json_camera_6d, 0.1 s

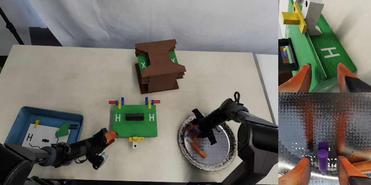R 250 183 876, -42 55 72, 37 83 -42, 35. L -110 189 802, 72 -13 68, -41 71 57, 31. Camera 878, 2 -46 -89
{"right": {"position": [0.250, 0.183, 0.876], "rotation": [0.830, -0.095, 0.550, 0.371, 0.829, -0.418], "gripper": 0.035}, "left": {"position": [-0.110, 0.189, 0.802], "rotation": [0.556, 0.692, -0.461, -0.410, 0.710, 0.572], "gripper": 0.031}}

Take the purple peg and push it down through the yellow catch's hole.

{"right": {"position": [0.249, 0.184, 0.881], "rotation": [0.827, -0.106, 0.552, 0.382, 0.827, -0.413], "gripper": 0.036}, "left": {"position": [-0.102, 0.182, 0.805], "rotation": [0.554, 0.703, -0.446, -0.405, 0.696, 0.593], "gripper": 0.031}}
